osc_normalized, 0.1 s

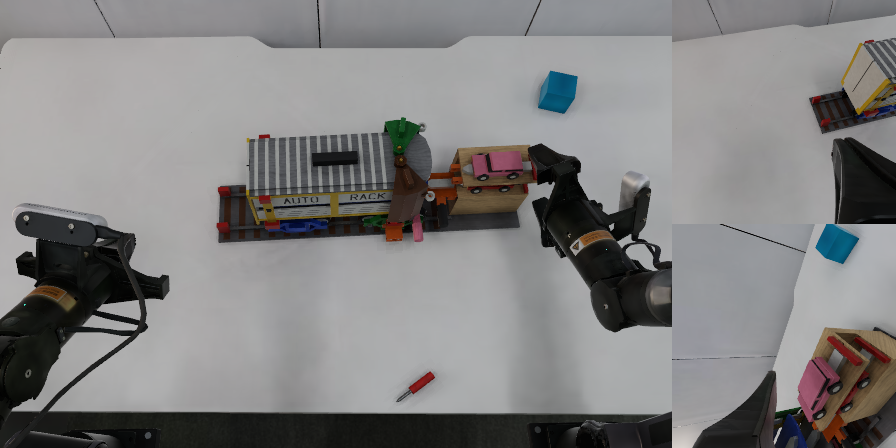R 360 -289 152, 90 17 -40, -35 -29 -89, 98. L 244 259 233, 75 -15 -65, -19 -98 1, 0. Camera 11 5 845, 38 0 -92, -2 -100 -1

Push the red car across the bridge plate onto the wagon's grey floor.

[0.018, 0.002, -0.003, 0.015, -0.004, -0.009, -0.98, 0.000, 0.000, 0.000, 0.000, 0.000, 0.000, 1.00]
